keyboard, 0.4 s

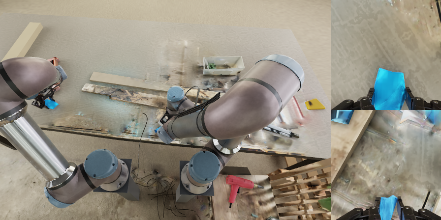R 62 950 486, 1 100 0, 26 0 -96, 31. L -704 949 623, 0 100 0, -32 0 -95, 54. Camera 976, 2 85 53, 100 -2 0

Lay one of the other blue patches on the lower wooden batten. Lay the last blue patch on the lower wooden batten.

R> r7 x31 L> r9 x41
